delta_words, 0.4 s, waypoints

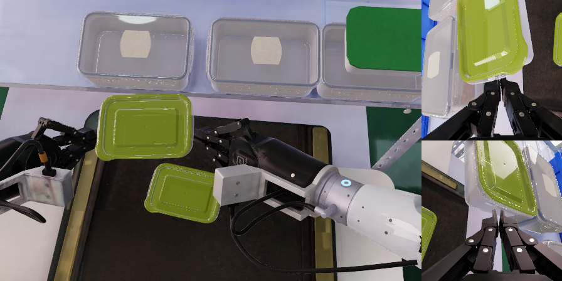R -26 720 314, -75 41 52, 5 -75 66, 0. L -185 726 316, 63 51 58, -4 77 -64, 0. Camera 1060, 0 92 39, 100 0 0

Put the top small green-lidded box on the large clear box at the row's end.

R left 30 up 89 away 37 tipaway 3 ccw 1 L left 19 up 93 away 40 tipaway 3
